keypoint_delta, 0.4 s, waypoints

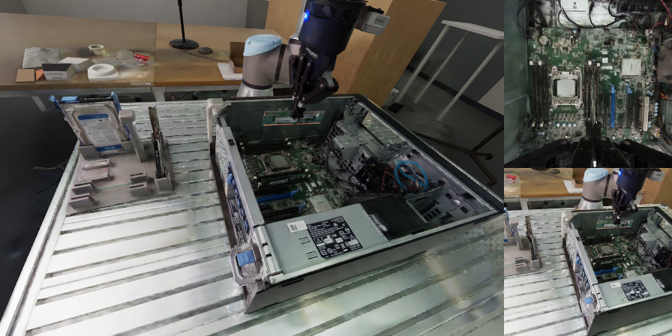R 110 190 342, -3 100 -1, 29 0 -96, 2. Camera 415, 9 72 69, 99 -12 0

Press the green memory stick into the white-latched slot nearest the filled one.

R515603502501499497499499505
